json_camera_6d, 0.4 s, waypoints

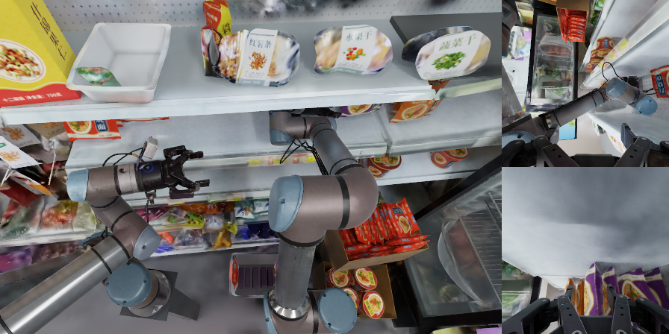R 328 -223 1055, 87 3 49, -26 -83 50, 50. L -120 2 732, 95 -14 28, -27 -82 50, 87. Camera 2042, 3 -52 -85
{"right": {"position": [0.328, -0.223, 1.055], "rotation": [-0.422, 0.561, 0.712, -0.257, -0.828, 0.499], "gripper": 0.050}, "left": {"position": [-0.120, 0.002, 0.732], "rotation": [-0.158, 0.549, 0.821, -0.272, -0.824, 0.498], "gripper": 0.087}}

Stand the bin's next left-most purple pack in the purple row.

{"right": {"position": [0.285, -0.101, 0.967], "rotation": [-0.420, 0.561, 0.714, -0.258, -0.828, 0.498], "gripper": 0.066}, "left": {"position": [-0.120, 0.002, 0.732], "rotation": [-0.159, 0.549, 0.821, -0.272, -0.823, 0.498], "gripper": 0.087}}
